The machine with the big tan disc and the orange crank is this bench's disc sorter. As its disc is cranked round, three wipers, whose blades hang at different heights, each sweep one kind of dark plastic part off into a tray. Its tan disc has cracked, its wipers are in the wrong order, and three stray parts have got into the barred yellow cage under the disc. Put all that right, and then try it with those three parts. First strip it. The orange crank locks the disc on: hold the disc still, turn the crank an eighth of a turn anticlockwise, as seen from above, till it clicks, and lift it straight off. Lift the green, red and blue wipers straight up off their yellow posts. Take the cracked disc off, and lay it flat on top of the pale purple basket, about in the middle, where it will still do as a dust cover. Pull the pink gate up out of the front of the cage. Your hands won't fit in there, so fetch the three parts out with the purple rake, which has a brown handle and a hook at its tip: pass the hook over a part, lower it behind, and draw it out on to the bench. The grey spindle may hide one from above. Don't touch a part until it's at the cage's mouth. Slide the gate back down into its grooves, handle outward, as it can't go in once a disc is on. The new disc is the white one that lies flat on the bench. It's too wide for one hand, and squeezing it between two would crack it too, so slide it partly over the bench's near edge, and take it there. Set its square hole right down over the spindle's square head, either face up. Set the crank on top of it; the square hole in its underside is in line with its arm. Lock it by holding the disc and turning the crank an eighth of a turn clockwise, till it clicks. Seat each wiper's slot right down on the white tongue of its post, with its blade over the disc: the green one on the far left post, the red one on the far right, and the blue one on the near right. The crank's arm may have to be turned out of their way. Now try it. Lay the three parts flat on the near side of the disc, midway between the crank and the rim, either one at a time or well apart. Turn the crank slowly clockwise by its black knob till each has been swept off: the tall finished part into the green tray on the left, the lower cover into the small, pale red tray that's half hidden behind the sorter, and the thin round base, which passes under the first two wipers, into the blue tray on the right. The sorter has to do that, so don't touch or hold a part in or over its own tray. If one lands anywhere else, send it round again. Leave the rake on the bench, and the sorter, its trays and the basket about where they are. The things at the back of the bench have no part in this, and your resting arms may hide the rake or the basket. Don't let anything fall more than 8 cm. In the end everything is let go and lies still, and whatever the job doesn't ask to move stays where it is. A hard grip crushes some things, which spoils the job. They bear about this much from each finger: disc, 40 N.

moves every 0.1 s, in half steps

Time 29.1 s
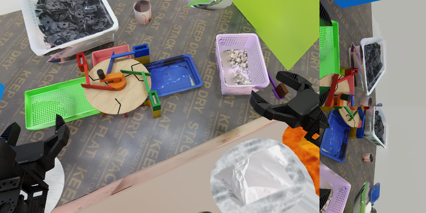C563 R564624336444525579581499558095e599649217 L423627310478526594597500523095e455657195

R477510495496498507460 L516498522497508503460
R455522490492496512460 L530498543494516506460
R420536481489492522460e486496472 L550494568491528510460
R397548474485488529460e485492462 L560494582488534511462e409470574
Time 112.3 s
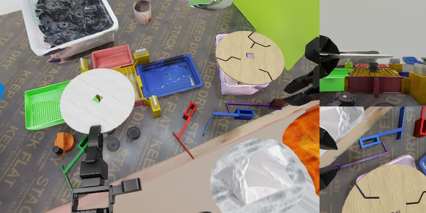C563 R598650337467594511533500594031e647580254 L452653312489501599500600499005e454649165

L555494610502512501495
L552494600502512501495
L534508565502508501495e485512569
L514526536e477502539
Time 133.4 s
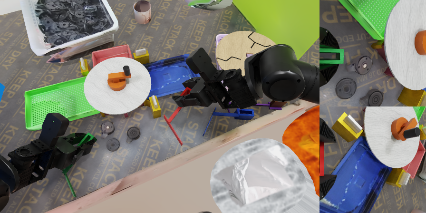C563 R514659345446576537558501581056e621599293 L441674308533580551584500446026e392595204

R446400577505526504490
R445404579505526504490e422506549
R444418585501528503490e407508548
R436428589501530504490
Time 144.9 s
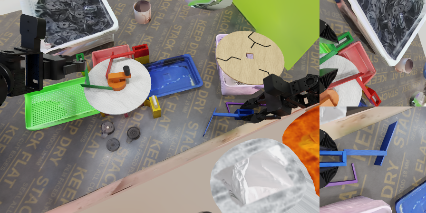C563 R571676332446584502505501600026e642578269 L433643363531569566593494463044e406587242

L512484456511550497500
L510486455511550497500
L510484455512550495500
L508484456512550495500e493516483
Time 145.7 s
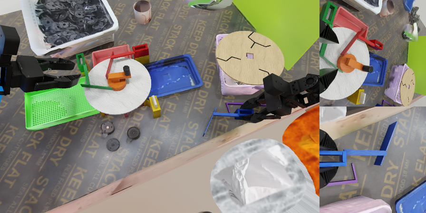C563 R571676332446584502505501600026e642578269 L437636348569558545554500416044e402590235

L503506499
L503504499
hold
hold
hold
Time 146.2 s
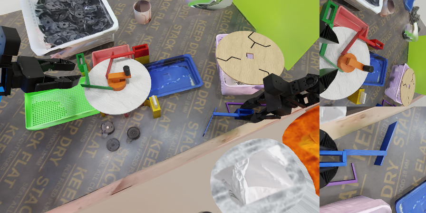C563 R571676332446584502505501600026e642577269 L437636348569558544554500416044e402590235

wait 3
R497476501
R496454501502502501490
R468446507502518501490
R441452508500534500490
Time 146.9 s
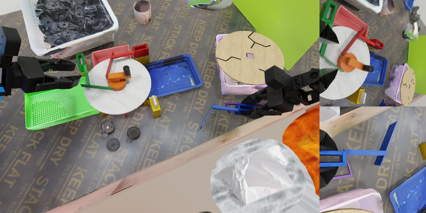C563 R570669334446584506513501599026e643574267 L438636348569558544554500416044e402590235

R413454508502540501490
R405456510502546501490
R399456508501546503490
R406458512502546501490
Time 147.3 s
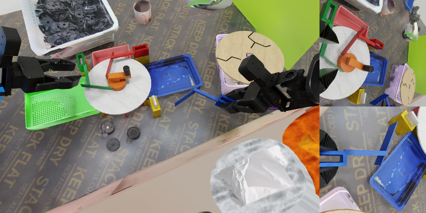C563 R549660336453584527551501586026e640582274 L438636348569558544554500416044e402590235

R441472508502526501490
R446474510502524501490
R463482511500524500490
R443476507501526503490
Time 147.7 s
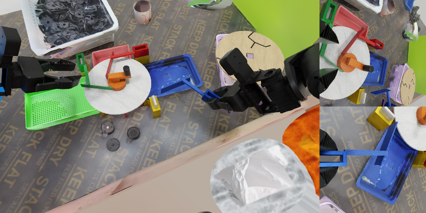C563 R539655338460584536567500574026e633591282 L438636348569558544554500416044e402590235

R463482511503524499490
R438478503499528502490e449558541
R462486509500526500490e459546529
R436480503497530503490
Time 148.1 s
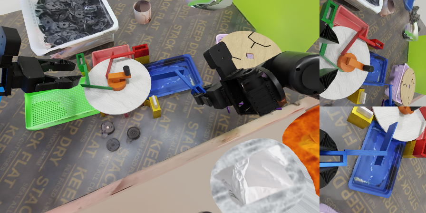C563 R529651340469584544581500558026e623601290 L438636348569558544554500416044e402590235

R422474513500542500490
R393474500499538502490
R406488493500528500490
R411496489499516502490
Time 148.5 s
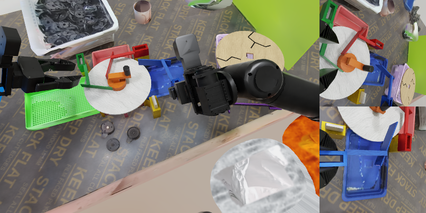C563 R511647341480584551594501535026e603611300 L438636348569558544554500416044e402590235

R420504489500510500490e435458546
R421504490501508498490e433450546
R438520489
R457530490501502496490
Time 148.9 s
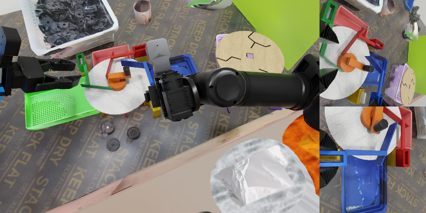C563 R496649339483584552595501530026e591605307 L438636348569558544554500416044e402590235

R480528496
R495520496e499478508
R502510501e508472509
R504500501
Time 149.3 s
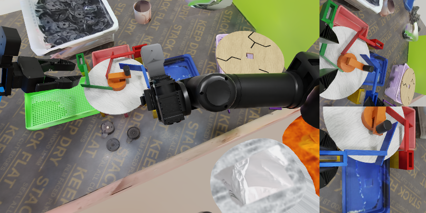C563 R494652339484584552596500529026e589604308 L438636348569558544554500416044e402590235

hold
hold
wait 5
R500504500
R500508500
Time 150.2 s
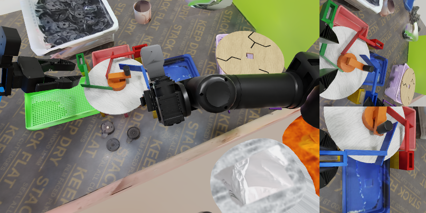C563 R494652338484584552596500530026e589603308 L438636348569558544554500416044e402590235

R501516498
R500520500e501480504
R500522500e502476507
R503516503
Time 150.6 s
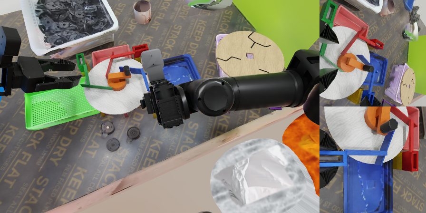C563 R494656338484584552595500530026e589601309 L438636348569558544554500416044e402590235

R502512501
R501510503
R501512503e498480506
R501514503e498476508
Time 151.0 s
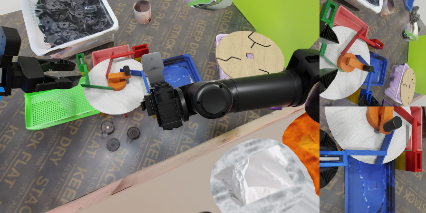C563 R494658338484584551596500530026e589600309 L438636348569558544554500416044e402590235

R501508503
R501510503
R499510502
R499508502e497488503
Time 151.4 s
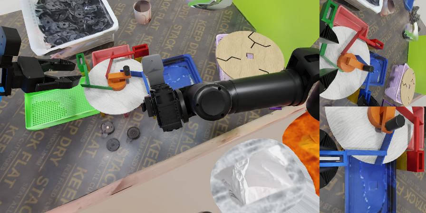C563 R494660338484584552595500530026e589599309 L438636348569558544554500416044e402590235

R499504502e499486504
hold
hold
hold
R501502503502502501519
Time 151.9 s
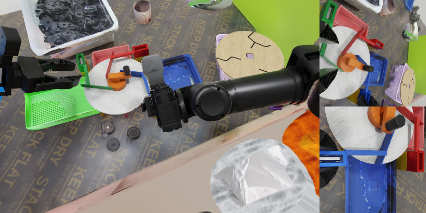C563 R494660338484584552596500530027e589597310 L438636348569558544554500416044e402590235

R499502502502502501519
R500482500500500500517
R501462496498500499508e500464506
R485446487500494500518e493454510 L527504507
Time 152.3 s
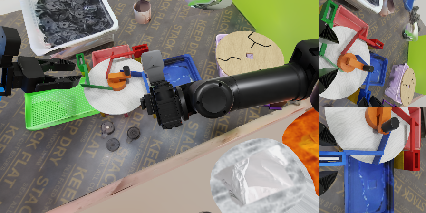C563 R494656338484584551596500529044e589594311 L438636348569558544554500416044e402590235

R474450475500488500516 L555510513
R453460449497478497512 L587514517
R436462436495472496500 L598516521
R425476426493466496500 L605514521
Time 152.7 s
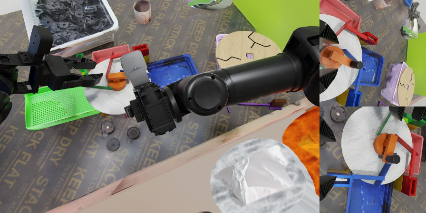C563 R483647326478587545589499546059e580588313 L455640353568558545555500416044e405591240

R423492425493466496500e435466507 L601514519
R426518424493468496500e430476503 L578514519
R433536428495468494500 L555516518
R446566439495474496500 L540522521e526526523
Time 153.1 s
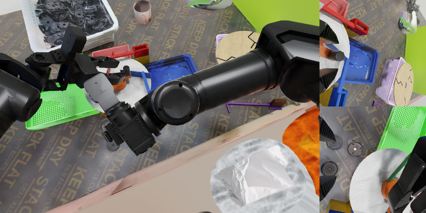C563 R468652310470589534575500566059e567585313 L470644356569558544554500416044e410594246

R454582452495478496500 L534528524e530528524
R472576464495486494500 L520516515501498498460
R481554475497490497500 L504502508500498500460
R491530489 L497496503500500500465
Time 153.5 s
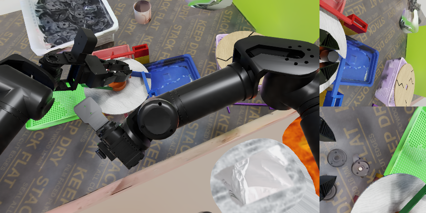C563 R462664303469591528568501574059e559590312 L473647358569558544554500416021e413597248

R499512497 L497496503500500500479
L497496503500500500479
L499496504502500501479
L499496502
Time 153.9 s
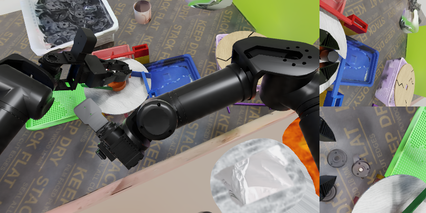C563 R461665303469591528568501574059e559591311 L473647359569558544554500416021e413597248

L499496502
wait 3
R491528510
R482554517
R487564515
R490558512
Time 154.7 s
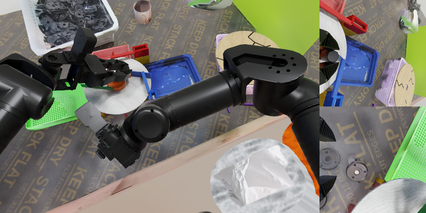C563 R458675306468591528567501574059e556594310 L473647359569558544554500416021e413597248

R496540507e494536492
R501524503e502530494
R500508500500502500460
R499500502500502500460
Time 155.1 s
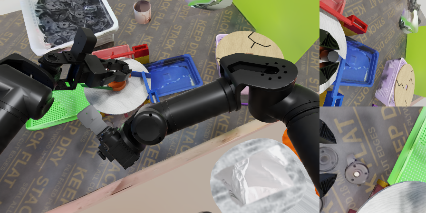C563 R457679306468591528568500574047e555599309 L473647359569558544554500416021e413597248

R501500503500500500460
R505504504500500500460
R506504502501500498460
R506504500501502498460
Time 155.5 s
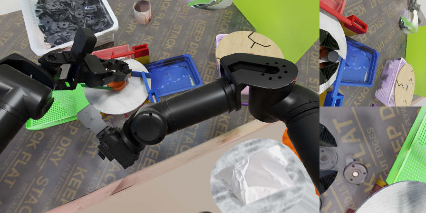C563 R457678307468590529568500574042e555599309 L473647359569558544554500416021e413597248

R504504499
R503504499
R503504499
R503504499
R503480499
R504456499
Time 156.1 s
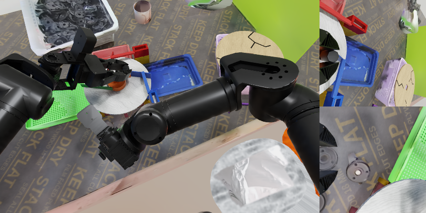C563 R459677306470591529568499573042e556598309 L473647359569558544554500416021e413597248

R512430521
R527424540
R539426563501504503490e556472514
R543432570501508503490e558478510
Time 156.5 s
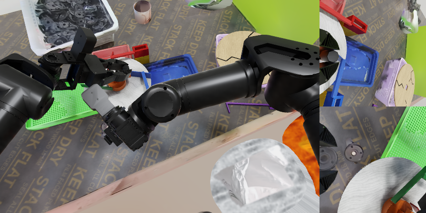C563 R466664315471591529570499572042e563592312 L473647359569558544554500416021e413597248

R532454586501524504490
R520474595501538503490
R513490597501546503490
R511494596501548503490
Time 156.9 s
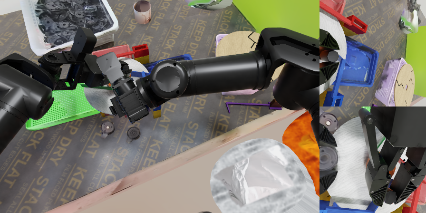C563 R471660335479590537587500549042e567591312 L473647359569558544554500416021e413597248

R506502567499536502490
R502506547501524503490
R499514523500510500490
R497516510
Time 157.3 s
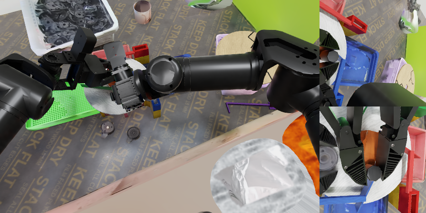C563 R472662343485591540593500536042e565593312 L473647359569558544554500416021e413597248

R497508501
R498500499
R497498501
R496498501
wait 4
R500498500500502500517
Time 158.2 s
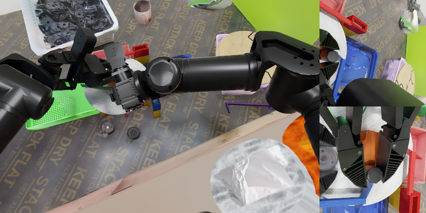C563 R472663343485590540593500536042e564593312 L473647359569558544554500416021e413597248

R500498500500502500517
R501480492499502502517
R501464484499504502509
R506470454502510501500
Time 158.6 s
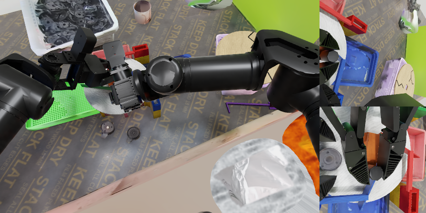C563 R472659340486590541595500533059e565593312 L473647359569558544554500416021e413597248

R512488422500518500500e506500502
R517516388497520501500e497514497 L500500494
R521528381500522500500 L502500488
R515536394496516499500 L501502484
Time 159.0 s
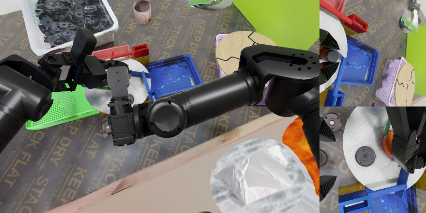C563 R476660323492590543598501518059e564596311 L473646358568558545554501416021e412597248

R511534420496512499500 L501502484
R507518464501508498500e477476501 L499502485
R504506489e486464506 L499500485
R503496505 L496500486
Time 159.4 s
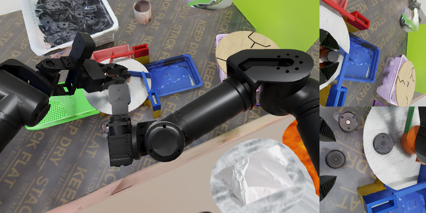C563 R477665313494591542599500512059e560595311 L473647354568558544554500416021e410597245

L496500486
Re492468504 L493500487
Re491458503 L493500487
R501496503 L493502487
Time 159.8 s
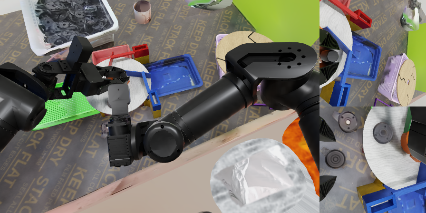C563 R477664313495590543599500512059e558589311 L472646351568558544554500416021e408597242

L491502489
Re489458501 L491500489
Re487448502 L489500488
R502494507 L488500490
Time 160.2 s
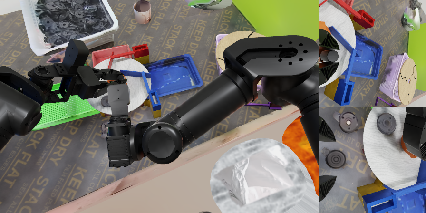C563 R477664313495590543599500513059e557585311 L469647349568558544554500416021e406596240

L488500492
L488500492
Re488460498 L488500492
Re486458498 L487500494
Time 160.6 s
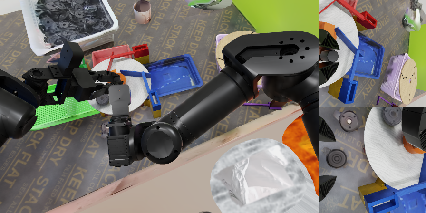C563 R477665313495591541599500512059e556583311 L467647348568558544554500416021e405596238

R501496504 L487500494
L487500496
L486502498
L486502498
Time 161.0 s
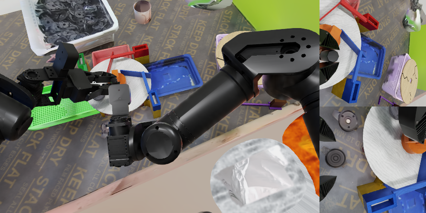C563 R477664313495590542599500512059e555581311 L465646347568558544554500416021e404596237

L484500499
Re494482498 L482500498
Re494484498 L483502501
L482500503
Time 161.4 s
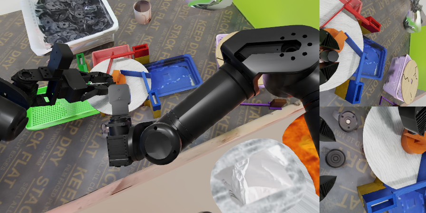C563 R477664313495590543599500512059e554578311 L461646347569558544554500416021e403596236

L484502503
L484502505
L483500507
L483500507
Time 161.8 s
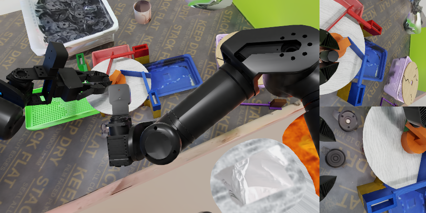C563 R477664313495590542599500512059e554578311 L458646347569558544554500416021e403596236

L485502508
L490502505
L495502503
hold
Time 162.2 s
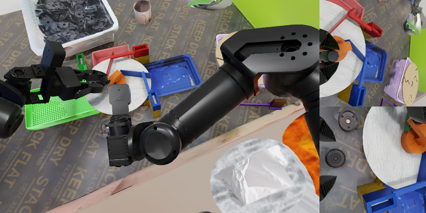C563 R477664313495590542599500512059e554578311 L457646348569557545554500416021e404596237

hold
R499524510
R497546522
R500556521
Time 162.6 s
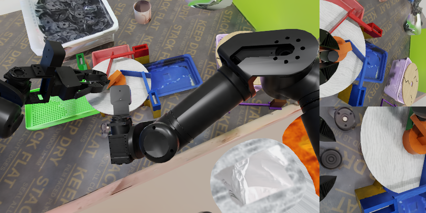C563 R476670316494590542599500512059e554581311 L457646348569557545554500416021e404596237

R500552515
R502540507
R503528503e504528499
R499518502e506524500
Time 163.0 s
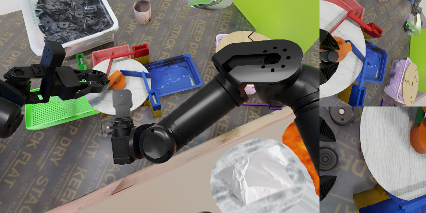C563 R476677317495590543599500513059e553585310 L457646348569557545554500416021e404596237

R502516501
R501506503499500502460
R499502502499500502460
R502502501498500499460
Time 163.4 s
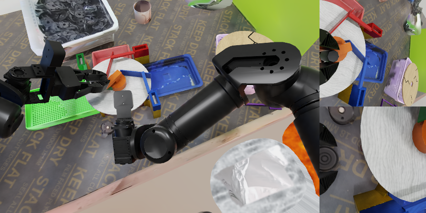C563 R476678317494590542599501513043e553587310 L457646348569557545554500416021e404596237

R502502501498500499460
R502502501500500500460
R502502501500500500460
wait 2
R500478500
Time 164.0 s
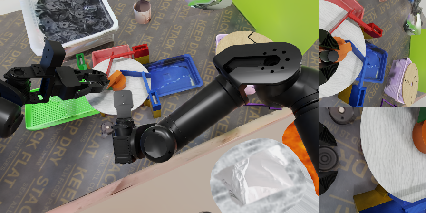C563 R476678317494591542599501513043e553587310 L457646348569557545554500416021e404596237

R500456500
R491426514
R489414522
R482418536501492503490
